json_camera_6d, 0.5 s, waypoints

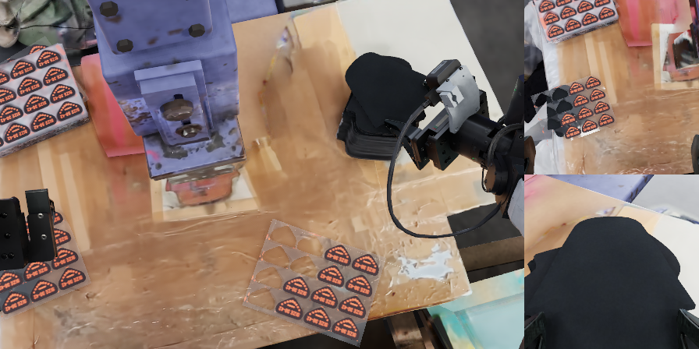R 211 -94 908, -62 -44 65, 71 -67 22, 81. L -271 41 664, -3 -20 98, 100 -9 1, 98. Camera 950, 0 -28 -96
{"right": {"position": [0.211, -0.094, 0.908], "rotation": [-0.345, -0.596, -0.725, 0.707, -0.673, 0.217], "gripper": 0.081}, "left": {"position": [-0.271, 0.041, 0.664], "rotation": [-0.083, -0.976, -0.203, 0.996, -0.088, 0.015], "gripper": 0.098}}

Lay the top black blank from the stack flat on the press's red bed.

{"right": {"position": [0.212, -0.103, 0.878], "rotation": [-0.345, -0.600, -0.722, 0.707, -0.672, 0.221], "gripper": 0.076}, "left": {"position": [-0.271, 0.041, 0.664], "rotation": [-0.083, -0.976, -0.203, 0.996, -0.088, 0.015], "gripper": 0.098}}
